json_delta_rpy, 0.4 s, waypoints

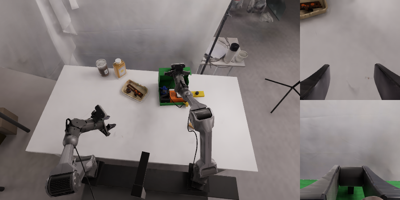R 632 -161 196, 97 10 -24, 11 -99 0, 28. L 221 210 171, 46 -53 -71, -75 -66 0, 55. Camera -150 -30 1059, 51 2 -86, 6 -100 1

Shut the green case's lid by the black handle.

{"right": {"position": {"x": -11.2, "y": 0.0, "z": 5.5}, "rotation": {"roll": 0.0, "pitch": 0.8, "yaw": 0.4}, "grip": 0.00}, "left": {"position": {"x": 0.0, "y": 0.0, "z": -0.1}, "rotation": {"roll": 0.1, "pitch": -0.1, "yaw": -0.1}}}
